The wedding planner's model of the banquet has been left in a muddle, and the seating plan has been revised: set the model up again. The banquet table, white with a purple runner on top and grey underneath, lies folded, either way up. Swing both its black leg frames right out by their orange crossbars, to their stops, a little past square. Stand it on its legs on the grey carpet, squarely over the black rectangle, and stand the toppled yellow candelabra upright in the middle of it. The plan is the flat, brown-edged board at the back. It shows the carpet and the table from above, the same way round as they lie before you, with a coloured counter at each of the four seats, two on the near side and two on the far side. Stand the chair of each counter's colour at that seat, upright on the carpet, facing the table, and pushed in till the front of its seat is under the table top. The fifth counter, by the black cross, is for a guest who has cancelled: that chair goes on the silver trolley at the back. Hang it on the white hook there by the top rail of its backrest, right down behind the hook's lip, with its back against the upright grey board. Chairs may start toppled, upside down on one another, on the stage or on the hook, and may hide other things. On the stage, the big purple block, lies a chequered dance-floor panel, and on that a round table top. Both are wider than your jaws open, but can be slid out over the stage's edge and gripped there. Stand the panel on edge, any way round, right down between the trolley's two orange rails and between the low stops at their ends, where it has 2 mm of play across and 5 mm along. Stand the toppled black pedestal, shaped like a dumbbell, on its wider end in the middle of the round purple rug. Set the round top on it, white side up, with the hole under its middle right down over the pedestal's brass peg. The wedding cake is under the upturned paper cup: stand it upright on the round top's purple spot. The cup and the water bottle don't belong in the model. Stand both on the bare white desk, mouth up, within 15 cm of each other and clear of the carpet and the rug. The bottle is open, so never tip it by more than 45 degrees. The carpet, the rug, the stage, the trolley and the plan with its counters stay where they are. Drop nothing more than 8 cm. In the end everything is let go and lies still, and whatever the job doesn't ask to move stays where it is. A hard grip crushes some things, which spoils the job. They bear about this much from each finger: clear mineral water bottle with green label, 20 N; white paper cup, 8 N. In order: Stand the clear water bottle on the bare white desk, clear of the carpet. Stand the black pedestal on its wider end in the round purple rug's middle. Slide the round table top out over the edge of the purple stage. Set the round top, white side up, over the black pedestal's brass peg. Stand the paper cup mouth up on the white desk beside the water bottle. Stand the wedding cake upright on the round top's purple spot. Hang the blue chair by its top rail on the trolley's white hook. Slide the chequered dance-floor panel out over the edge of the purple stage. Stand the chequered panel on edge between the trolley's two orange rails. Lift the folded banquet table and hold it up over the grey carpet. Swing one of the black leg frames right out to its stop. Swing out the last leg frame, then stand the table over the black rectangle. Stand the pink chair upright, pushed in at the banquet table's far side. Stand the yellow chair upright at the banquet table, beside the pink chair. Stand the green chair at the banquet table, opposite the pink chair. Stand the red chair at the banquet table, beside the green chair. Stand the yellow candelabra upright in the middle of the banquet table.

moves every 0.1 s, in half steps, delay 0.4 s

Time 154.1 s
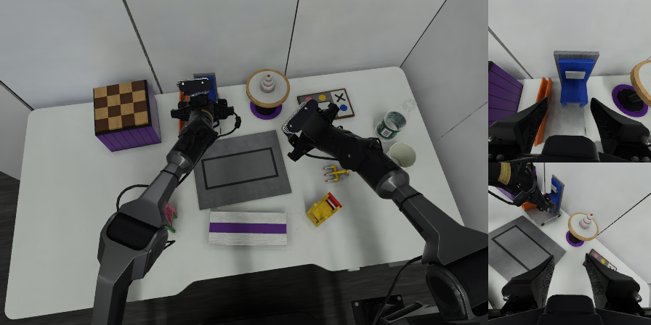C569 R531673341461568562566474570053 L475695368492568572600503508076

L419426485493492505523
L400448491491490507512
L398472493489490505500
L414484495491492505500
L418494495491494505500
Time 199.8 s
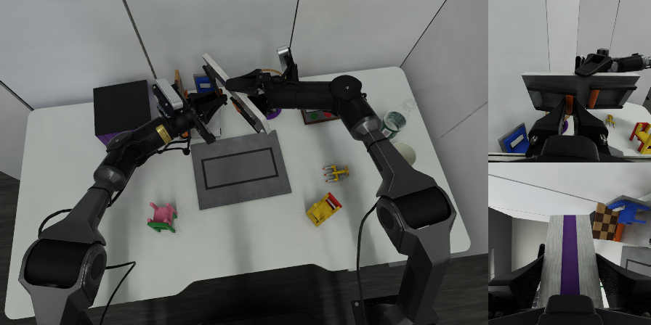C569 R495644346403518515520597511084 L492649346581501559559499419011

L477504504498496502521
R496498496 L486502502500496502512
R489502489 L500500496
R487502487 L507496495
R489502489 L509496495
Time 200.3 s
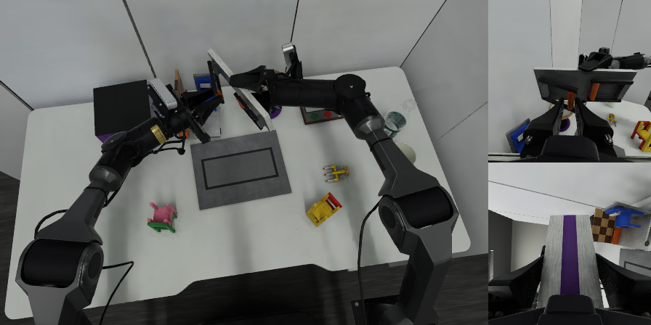C569 R496644348403518518520597511084 L489650347580502560560498420019

R493502491 L508498497
R493502491 L530494505
R495502493 L551488514500502500500
R498502496 L545488513
L525498511
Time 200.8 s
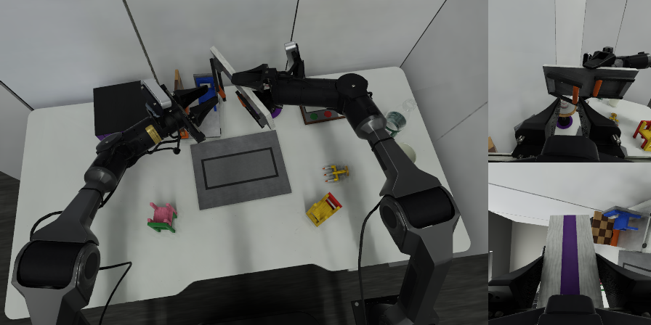C569 R497643349404518519521597512084 L486650348578503562562498422031

L492510515
L473514523
L459514526
L449516527
L445514522
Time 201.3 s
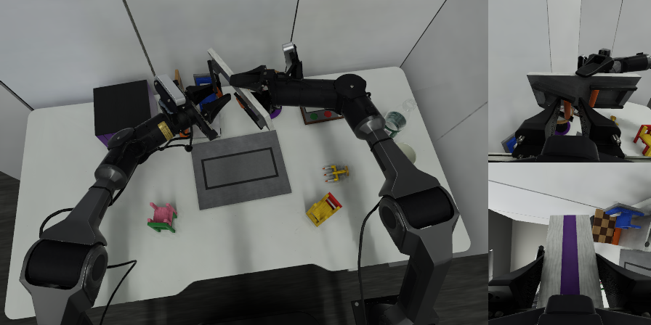C569 R497643348403518518520597512084 L493647348579503561561500421031

L437516525
L430514535
L427512542498494498500
R498500496 L432510549498492498500
R497500494 L438506550498494498500
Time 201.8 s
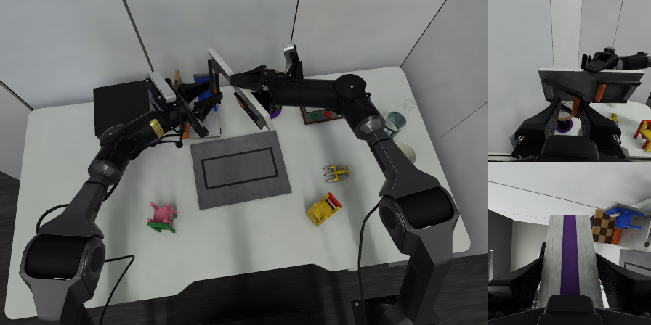C569 R497643348403518518520597511084 L489649350581503559559500419031

R497500494 L455504543
R496502498 L468504539
L479506526
L486506517
L485506512
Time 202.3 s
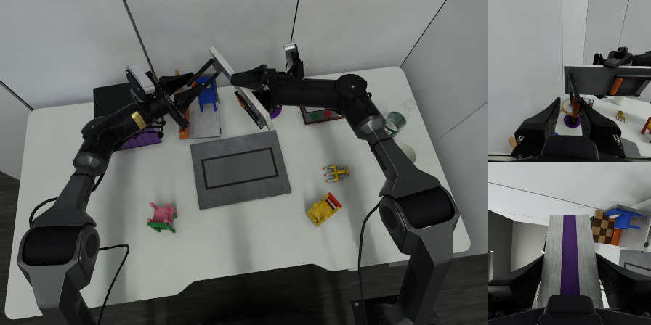C569 R497643348403518518520597511084 L477650357579503561561500420032

L485506512
L483506512
L483506512
L495506493
L505506474
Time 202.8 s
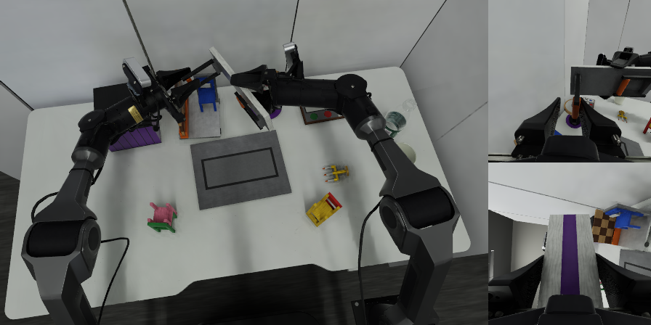C569 R497643348403518518520597511084 L476650360580503560560500420032

L482514460
R504498504 L459514453
R507498511 L458506459
R507498511 L477492453
R505498509 L498484445
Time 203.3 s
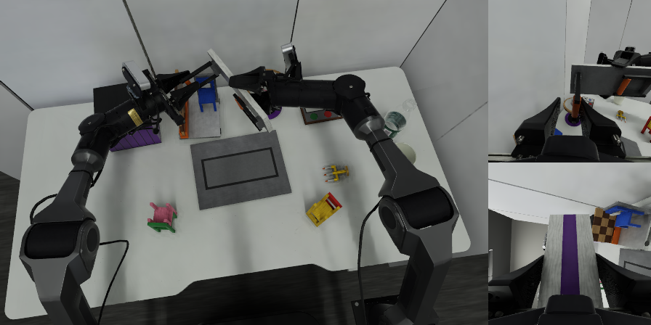C569 R496644347403518517520597512084 L475653358579503561561497421032

R503498508 L539478442504504498500
R503498506 L570474445506506499500
R503498506 L590474452504506498500
R504500504 L598478454504504498500
R504500504 L593480458
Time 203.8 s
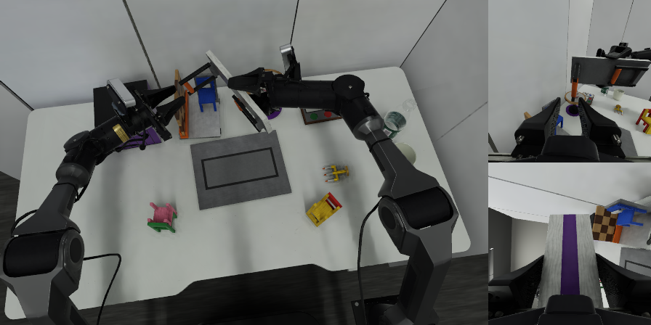C569 R496644346403518516520597512084 L467656352578505563563497423032

L585482461
L562484469
L553486476
L548486481
L546488481
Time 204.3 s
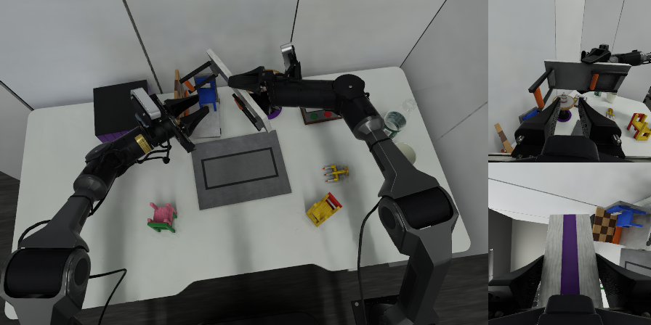C569 R496643347403518517520597512084 L481652343579504562562497421032

L544488481
L536488482
L532490483
L530490483
L530490483
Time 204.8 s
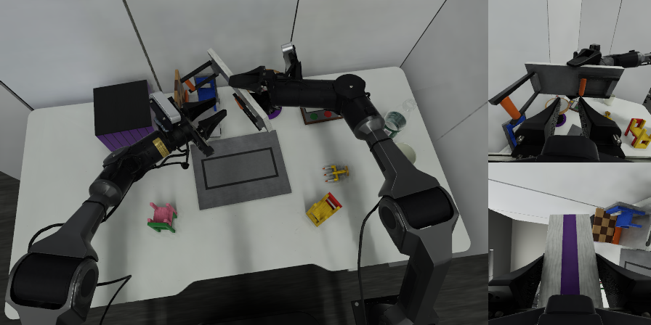C569 R496643347403518517520597512084 L491651340578504562562498422032

L532488483
L528490485
L522490486
L516488486
L513488487
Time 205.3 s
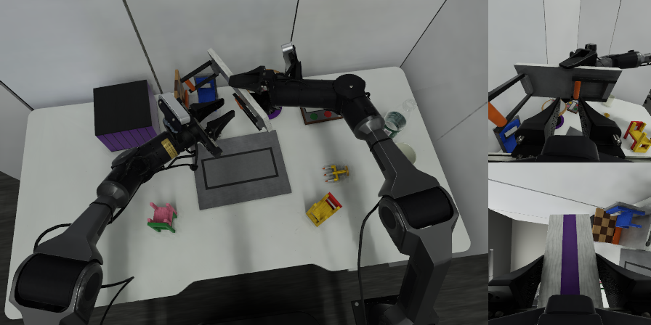C569 R496643347403518517520597511084 L495651339578504562562498422032

L513488487
L511492489
L507496493
L503500494
hold
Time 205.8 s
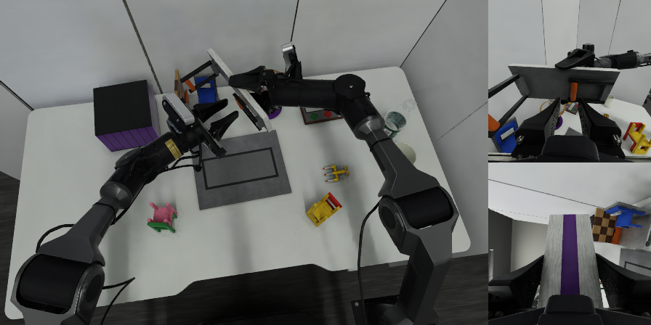C569 R496643347403518517520597511084 L497650339578504562562498422032

hold
hold
hold
L515494508
L526488517500504500500
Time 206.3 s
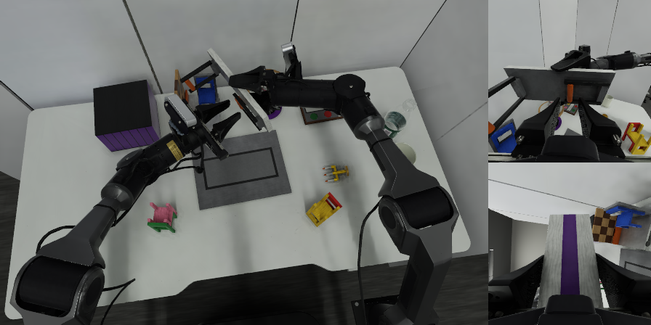C569 R496643347403518517520597511084 L498649338579503562562499421032

L532486522
L527496525498504502500
L518510520
L509516513
L503516508
L501516508
